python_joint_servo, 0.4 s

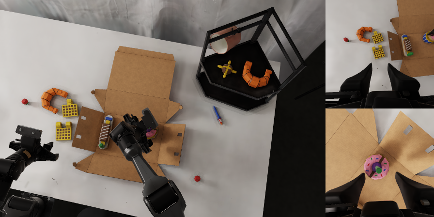R joints 49 121 -94 -20 67 99, 350 -39 58, 23 -21 -95, -71 -70 -2, 81. L joints -1 52 -35 -5 46 6, 223 281 162, 50 -3 -86, -7 -100 0, 43. Camera 122 -165 1272, 27 6 -96, 21 -98 0
right.servo_j([0.851, 2.111, -1.649, -0.353, 1.170, 1.736])
right.gripper.move(0.081)
left.servo_j([-0.023, 0.906, -0.608, -0.093, 0.805, 0.104])
left.gripper.move(0.043)

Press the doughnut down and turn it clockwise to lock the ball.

right.servo_j([0.839, 1.975, -1.513, -0.397, 1.027, 1.484])
